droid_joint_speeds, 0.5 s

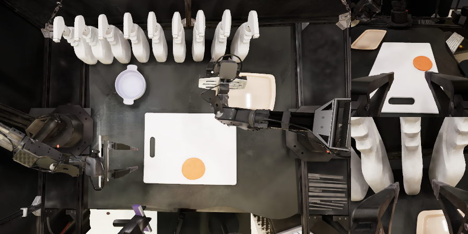R joints -9 17 27 -75 69 130, 245 -120 120, 91 -3 -41, -4 -100 0, 49. L joints -41 -30 65 96 38 -117, -87 161 173, 1 -92 -40, -100 -2 1, 49. Camera 2 -16 856, 7 7 -100, 1 -100 -7

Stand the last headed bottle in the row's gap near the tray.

done
